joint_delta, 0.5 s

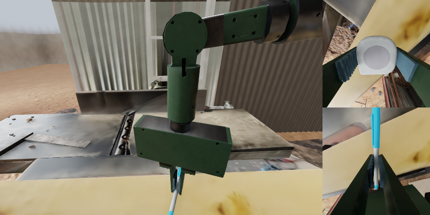R joints 49 94 -9 -89 138 82 103, 330 -29 70, 3 -1 -100, -31 -95 0, 9. L joints -84 27 36 -132 -142 98 -12, 310 425 79, 3 -4 -100, -77 -64 0, 60. Torso joints 427. Base. Camera 128 1 347, 91 1 -42, 1 -100 -1

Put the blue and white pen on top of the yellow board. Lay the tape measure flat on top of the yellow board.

R501515493471496462520491 L502483500464510489489459 B500500500
